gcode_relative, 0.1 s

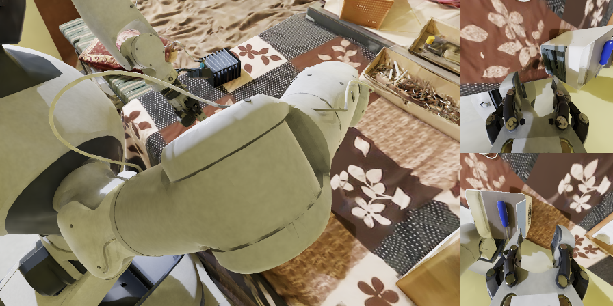R 414 -322 243, 29 14 -95, 42 -91 -1, 59. L 361 -12 147, 24 -49 -84, 3 -86 51, 60. Camera -41 -502 839, 44 41 -80, 68 -73 0

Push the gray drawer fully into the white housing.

T1 G91 G1 X1.2 Y-3.3 Z1.0 A0.1 B-0.5 C-0.2 S60.1
T2 G91 G1 X-0.1 Y0.0 Z-0.3
